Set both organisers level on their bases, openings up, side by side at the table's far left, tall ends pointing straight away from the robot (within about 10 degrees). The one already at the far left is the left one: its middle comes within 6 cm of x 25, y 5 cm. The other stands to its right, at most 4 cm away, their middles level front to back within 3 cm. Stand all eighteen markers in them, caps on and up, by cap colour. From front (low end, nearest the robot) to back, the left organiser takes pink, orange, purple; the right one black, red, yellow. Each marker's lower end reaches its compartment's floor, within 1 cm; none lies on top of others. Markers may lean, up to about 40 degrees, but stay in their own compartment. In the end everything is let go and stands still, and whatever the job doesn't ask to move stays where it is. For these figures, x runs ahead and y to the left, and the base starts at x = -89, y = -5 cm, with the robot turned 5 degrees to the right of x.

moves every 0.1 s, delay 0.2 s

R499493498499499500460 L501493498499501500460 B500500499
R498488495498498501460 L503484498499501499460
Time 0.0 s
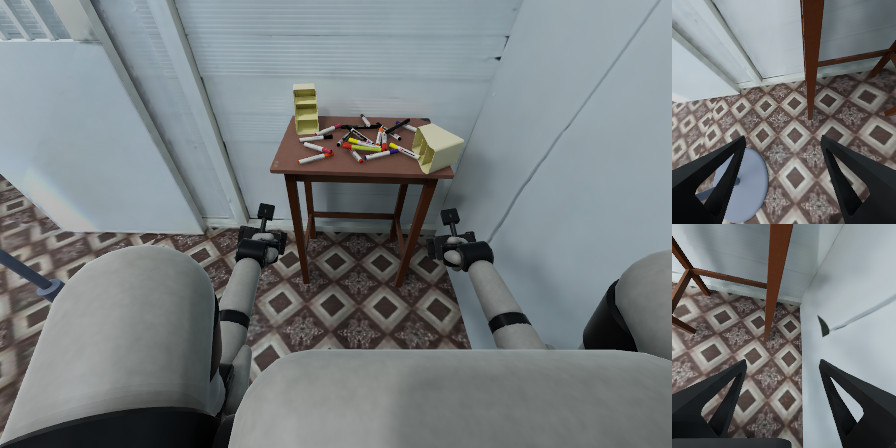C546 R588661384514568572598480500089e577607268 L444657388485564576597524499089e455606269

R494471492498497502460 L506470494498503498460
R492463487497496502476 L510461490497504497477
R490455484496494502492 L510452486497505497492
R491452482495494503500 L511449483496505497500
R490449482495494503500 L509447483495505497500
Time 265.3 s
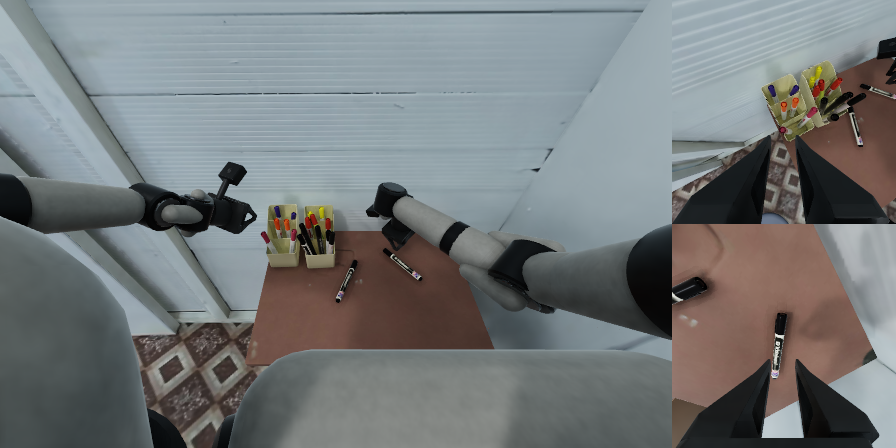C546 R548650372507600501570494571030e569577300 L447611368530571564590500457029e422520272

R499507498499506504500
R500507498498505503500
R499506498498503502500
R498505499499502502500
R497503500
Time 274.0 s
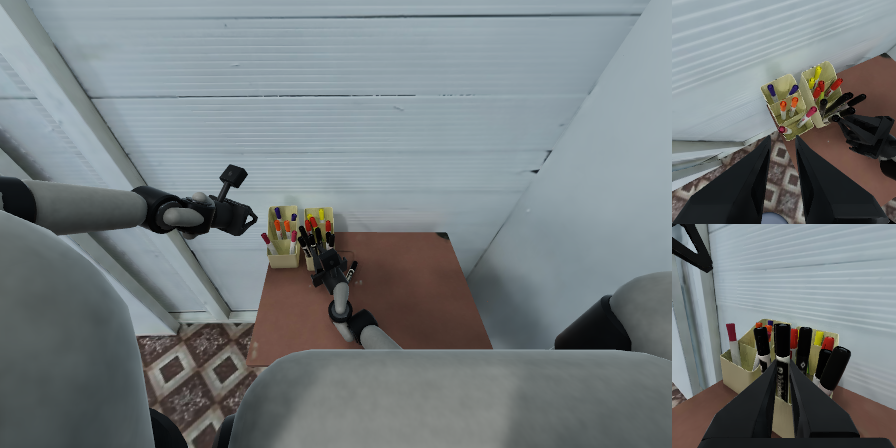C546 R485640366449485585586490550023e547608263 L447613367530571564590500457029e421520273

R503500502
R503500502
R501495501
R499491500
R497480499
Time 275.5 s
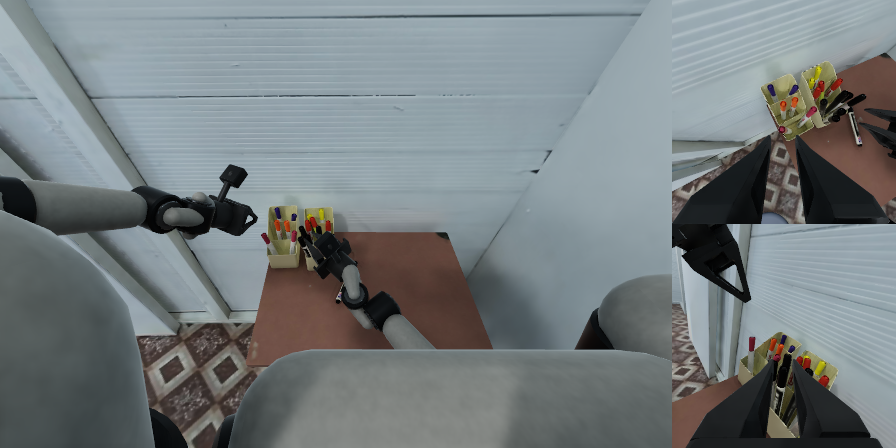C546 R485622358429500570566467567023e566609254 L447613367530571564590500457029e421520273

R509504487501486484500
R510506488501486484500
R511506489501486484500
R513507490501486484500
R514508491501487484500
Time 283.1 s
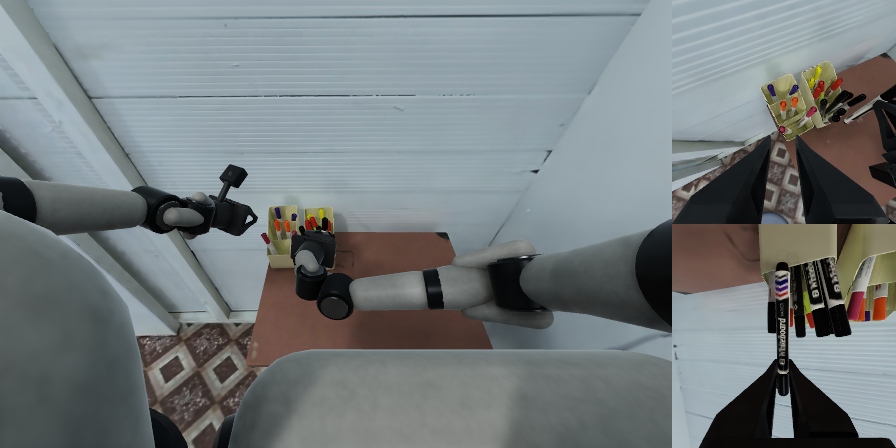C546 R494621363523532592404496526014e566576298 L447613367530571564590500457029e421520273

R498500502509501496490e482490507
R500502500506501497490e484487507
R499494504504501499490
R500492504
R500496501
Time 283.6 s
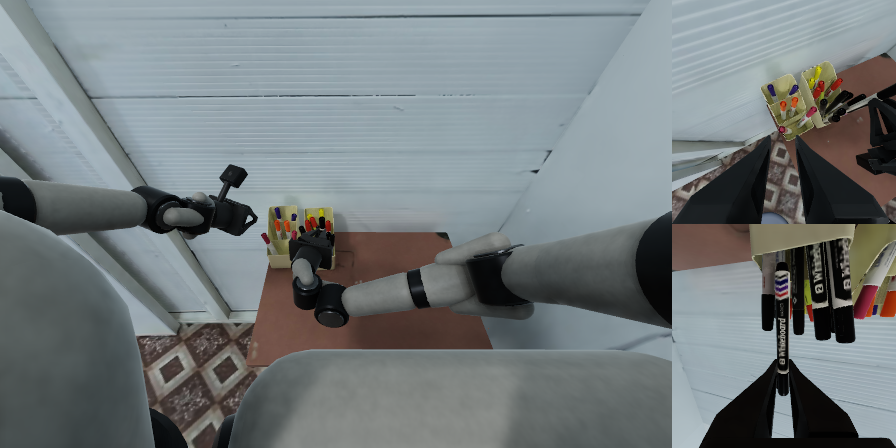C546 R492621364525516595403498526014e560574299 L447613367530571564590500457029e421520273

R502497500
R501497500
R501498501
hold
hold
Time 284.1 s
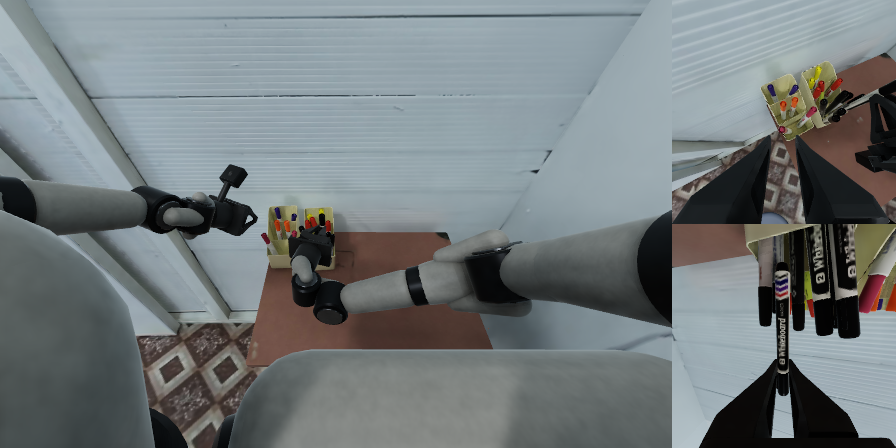C546 R492620365526516595404498526014e558574300 L447613367530571564590500457029e421520273

R500498500
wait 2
R500505502
R500511503499500499490
R500525502
R498536500e479507494
R498529499e480501497
R496521499
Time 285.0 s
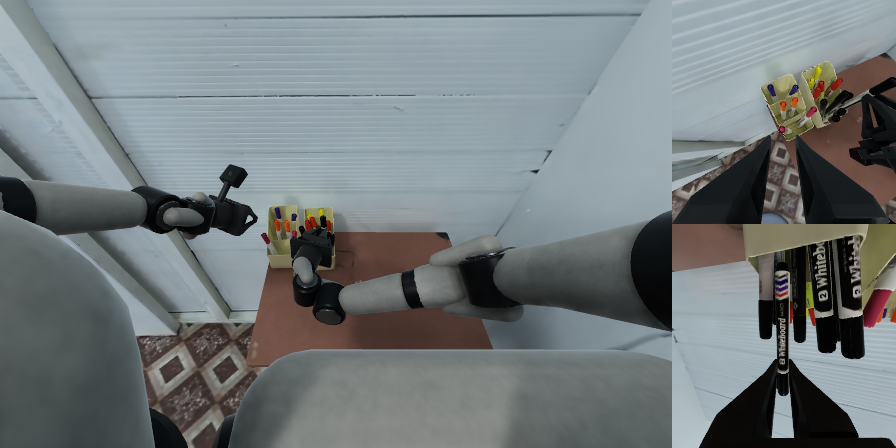C546 R494629367528516595404498528014e555576298 L447613367530571564590500457029e421520273

R494522500
R497524497
R498518496e486500496
R498507498499499500514e490495500
R494498500500498500510
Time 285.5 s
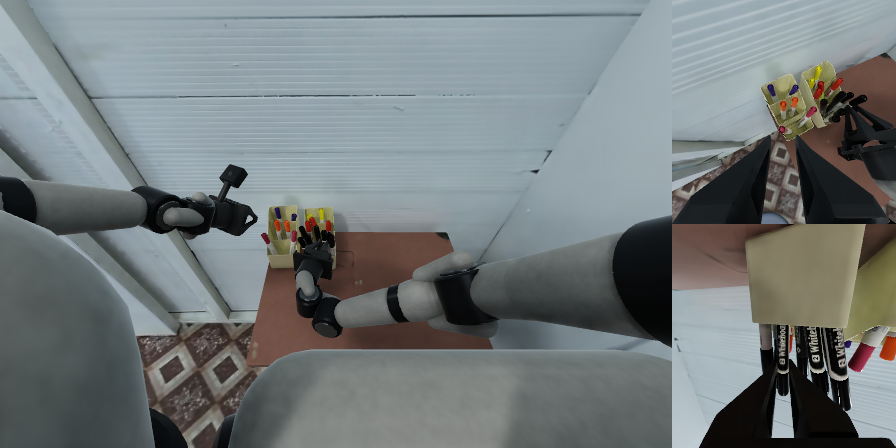C546 R494640366528517595404499528014e548579296 L447613367530571564590500457029e421520273

R496496501500499500508
R497499499
R497499499
R497499499
R496496496
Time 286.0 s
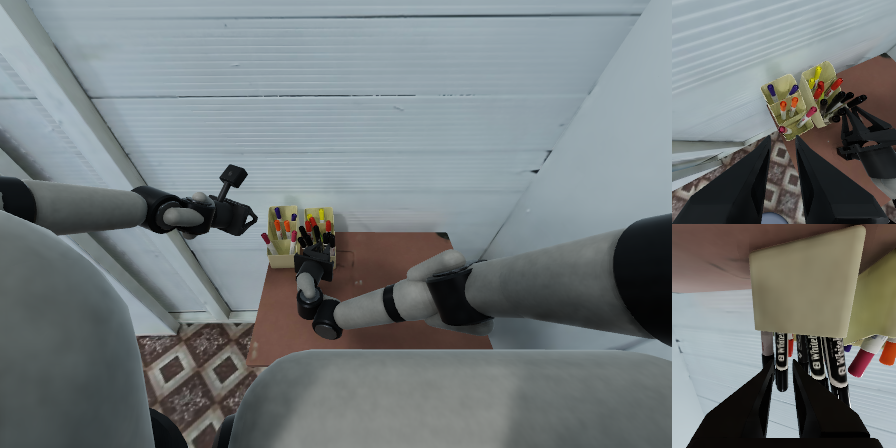C546 R493640366527517595404499528023e546578296 L447613367530571564590500457029e421520273

R496494493
R498492487498501502500
R500491483496503504500e502485508
R501494483493505507500e501484509
R502493487491508510500
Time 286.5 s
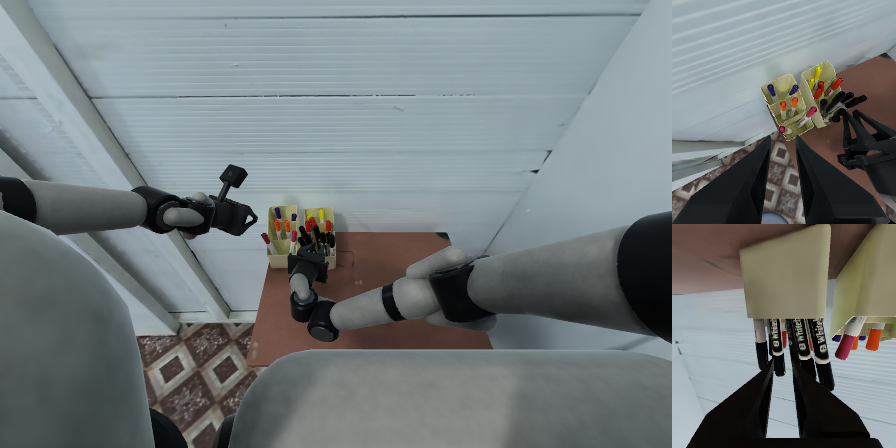C546 R490636361526521594404496527023e547577297 L447613367530571564590500457029e421520273

R501495488490509513500
R502499487489509513500
R506503488488510513500
R507503489488511513500
R505502490489510514500
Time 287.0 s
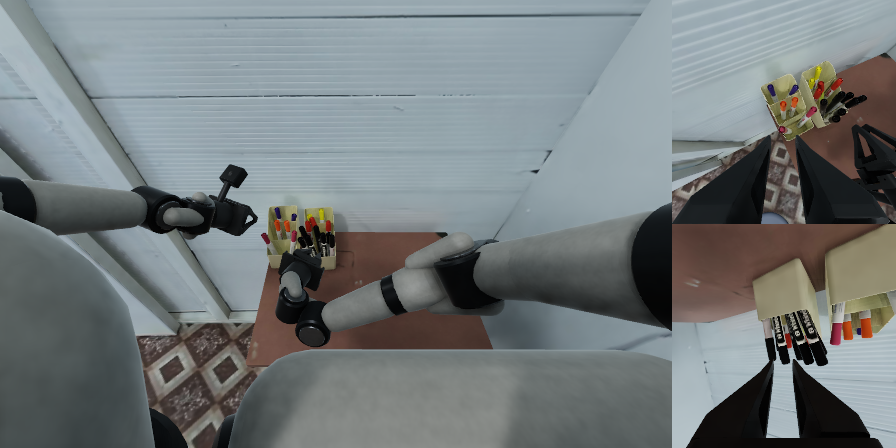C546 R488635354530544585411481542023e549573299 L447613367530571564590500457029e421520273

R503501491490510514500
R504502492490510514507
R505504492490510514507
R505505492490510514500
R505504492490510514500e508498501
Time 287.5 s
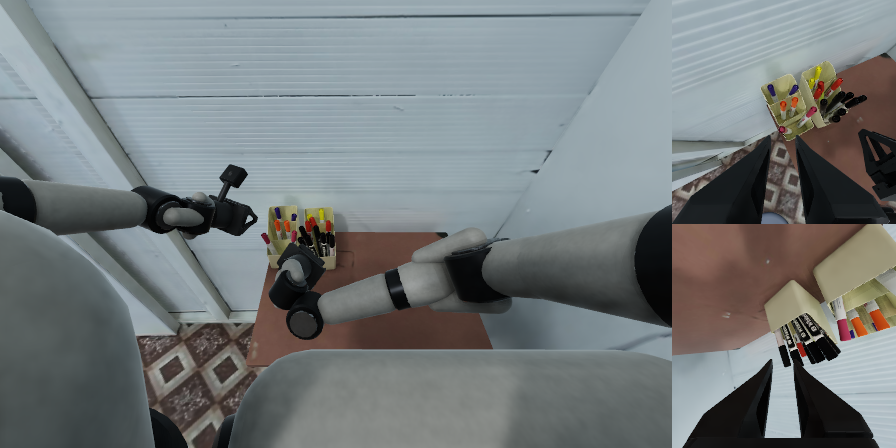C546 R488634350529566569427469560029e552573300 L447613367530571564590500457029e421520273

R505504494491511515500e508496502
R504501498492511514500
R506500500492511515500
R506502498492511515500
R509506497492511514500e515504497
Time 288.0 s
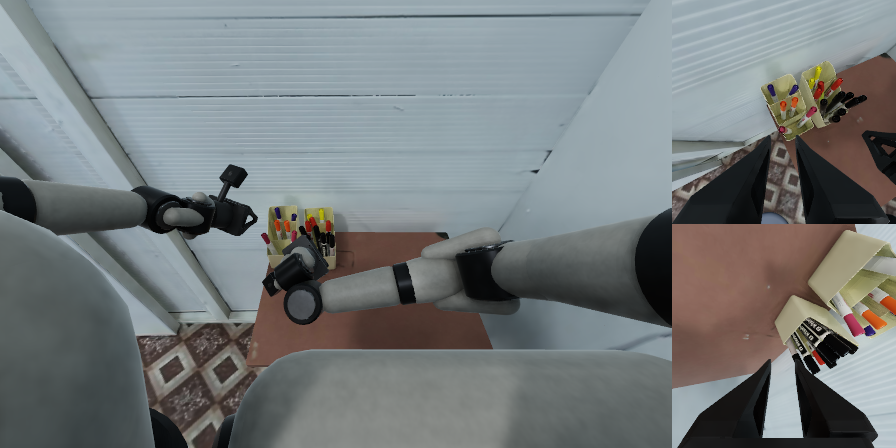C546 R489633349519583553449462577029e557574300 L447613367530571564590500457029e421520273

R510506500492511514500e515504496
R511502503493512515500
R512501505494513515500
R514506501493512514500
R514506501493512514500
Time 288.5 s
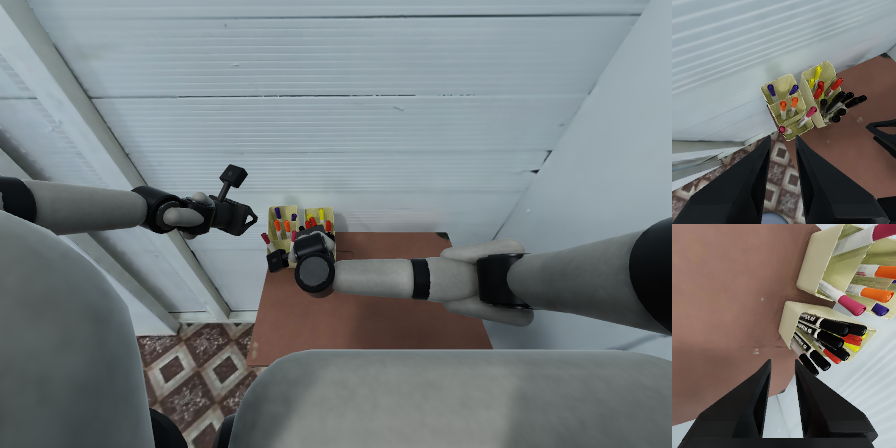C546 R493633351502592539479462590029e565580296 L447613367530571564590500457029e421520273

R516504504494513515500
R516504505494512515500
R519505505494512514500
R519505504494512513500
R521504505495513514500
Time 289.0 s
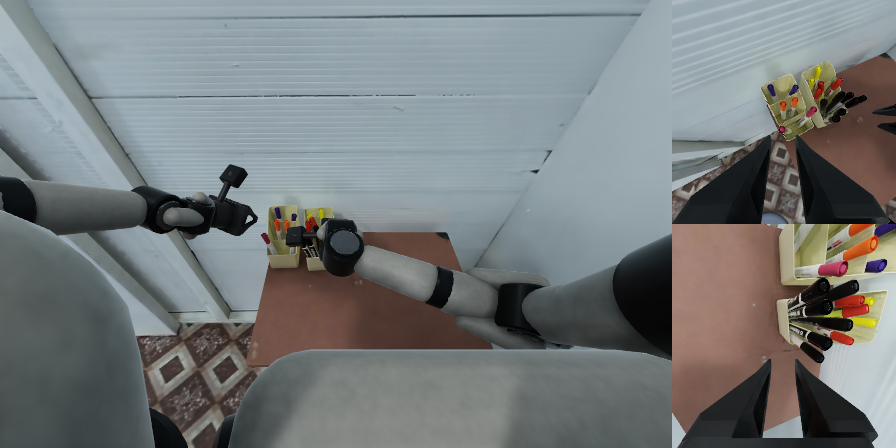C546 R500632355486594532507468595029e571588289 L447613367530571564590500457029e421520273

R522503506496513514500
R525503506497513514500
R525502505497512514500
R528500505498513514500
R530499505498513513500
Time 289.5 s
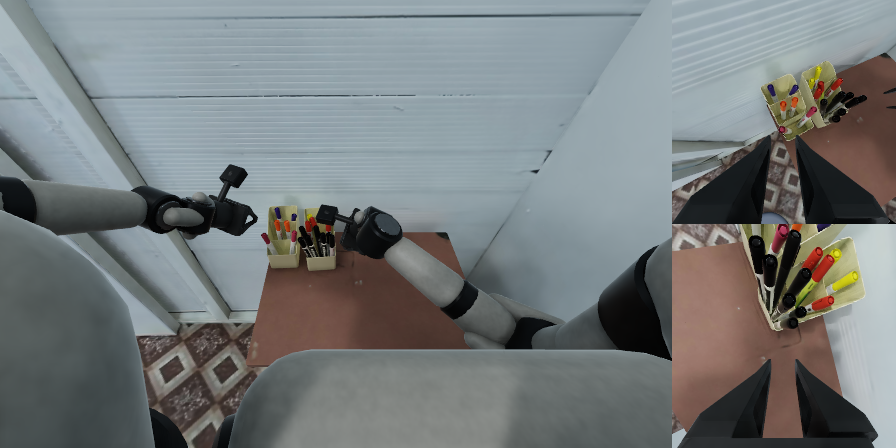C546 R512631361469589533537479590029e574597278 L447613367530571564590500457029e421520273

R531498503499513513500
R532497503499513513500
R519499499499508508500
R519497497500507507500
R523491497501509510500
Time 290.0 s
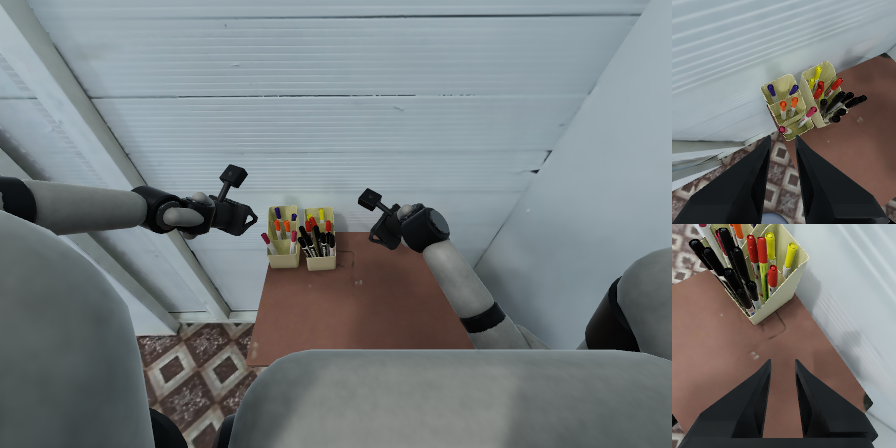C546 R530629365461582541561490579029e575604267 L447613367530571564590500457029e421520273

R528492500501510508500e501505484
R517495495500506507500e501503487
R514494494501505506500
R518495496501506504500
R510497495500504504500
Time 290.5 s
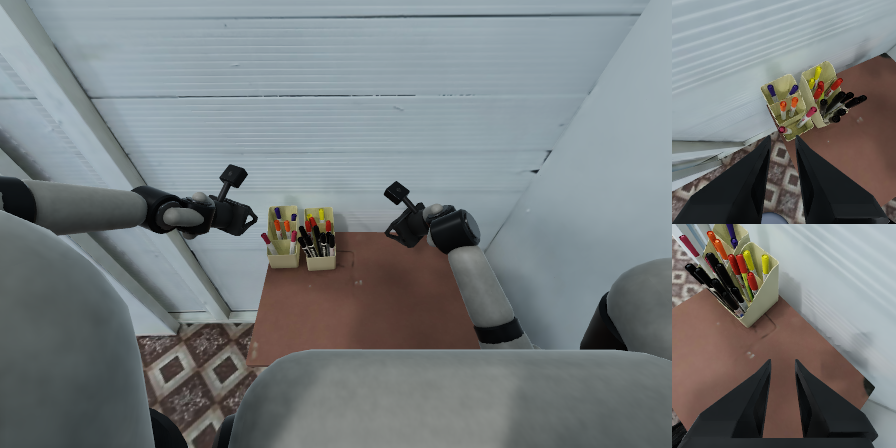C546 R541623365457575550572495569029e574607261 L447613367530571564590500457029e421520273

R506497496500503504500
R506499496499502503500
R504500496
R503498496499501502500
R505498496500502502500
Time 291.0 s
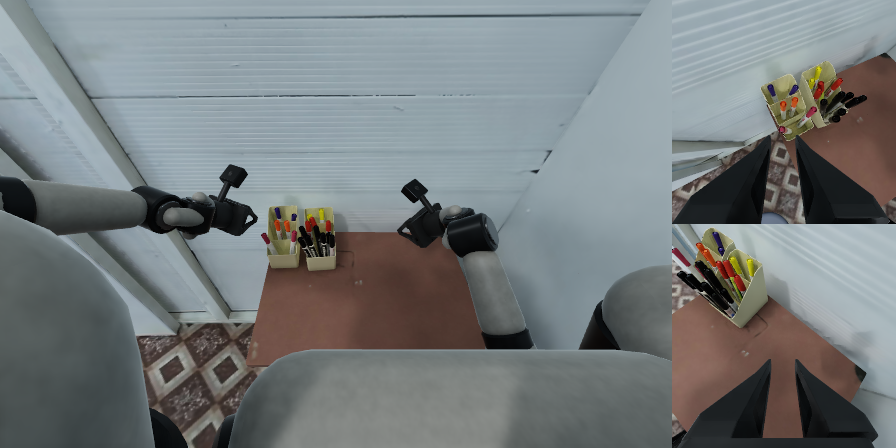C546 R545621365456572553576497565029e573608258 L447613367530571564590500457029e421520273

R505499495500502503500
R504500495499502503500
R501500496
R498500497
R498502497
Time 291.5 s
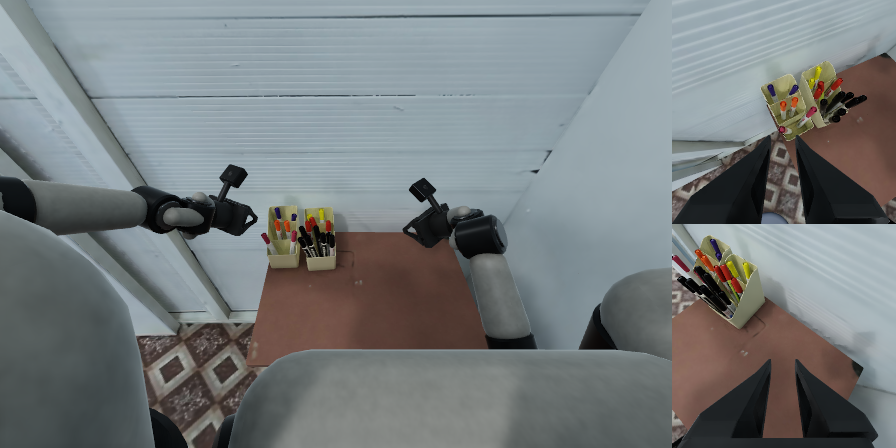C546 R548620364457571555578499563029e572609257 L447613367530571564590500457029e421520273

R498501497
R498501497
R498502497
R499502498
hold
hold
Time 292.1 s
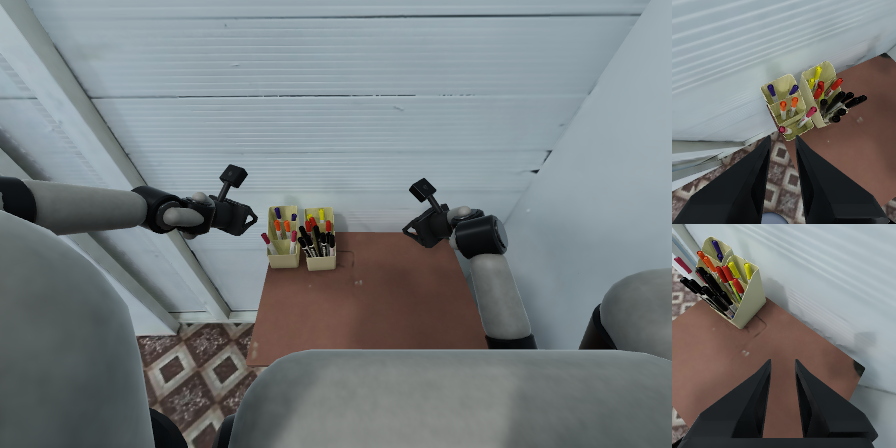C546 R548620363456571555578500563029e572609256 L447613367530571564590500457029e421520273

hold
hold
hold
hold
hold
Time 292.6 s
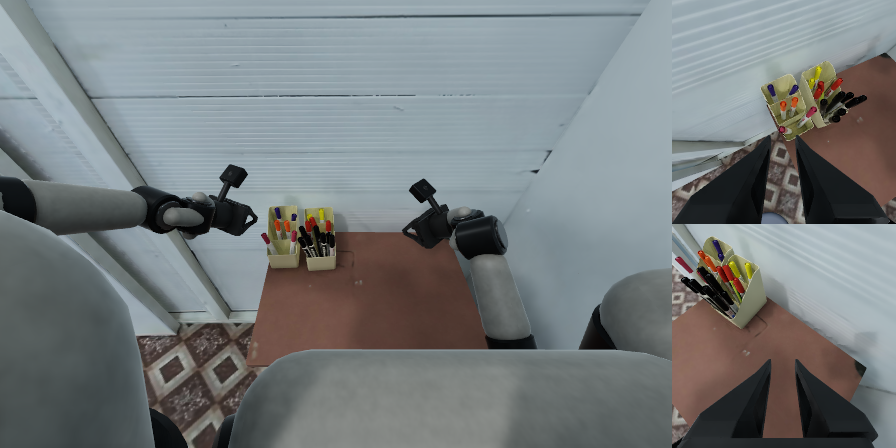C546 R548620363456571555578500563029e572609256 L447613367530571564590500457029e421520273

hold
hold
hold
hold
hold
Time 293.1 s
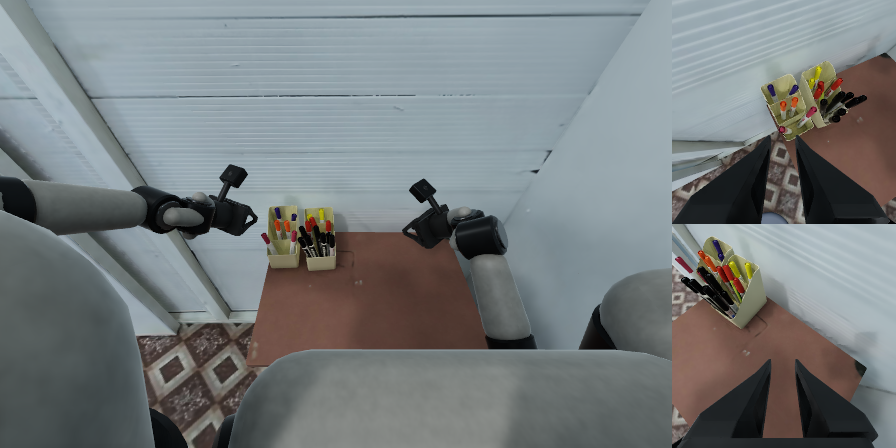C546 R548620363456571555578500563029e572609256 L447613367530571564590500457029e421520273

hold
hold
hold
hold
hold
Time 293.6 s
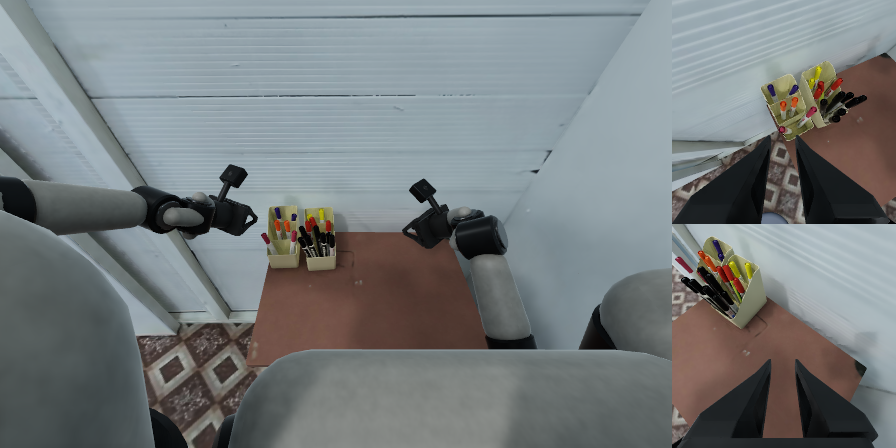C546 R548620363456571555578500563029e572609256 L447613367530571564590500457029e421520273

done
